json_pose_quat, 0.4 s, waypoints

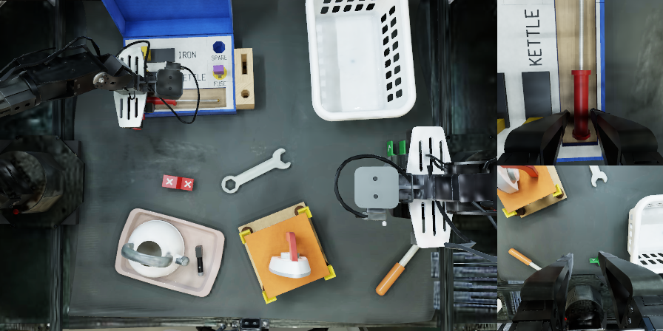R -6 -206 278, 0 24 -97, 100 1 0, 30. L 176 214 46, -2 -20 -98, -100 0 2, 23. Camera 0 -2 857, 4 1 -100, 0 -100 -1
{"right": {"position": [-0.006, -0.206, 0.278], "rotation": [0.086, -0.696, -0.707, -0.088], "gripper": 0.030}, "left": {"position": [0.176, 0.214, 0.046], "rotation": [0.078, 0.704, -0.702, 0.064], "gripper": 0.023}}

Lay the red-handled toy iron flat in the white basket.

{"right": {"position": [-0.010, -0.203, 0.270], "rotation": [0.084, -0.675, -0.731, -0.061], "gripper": 0.036}, "left": {"position": [0.177, 0.217, 0.059], "rotation": [0.078, 0.704, -0.702, 0.067], "gripper": 0.021}}
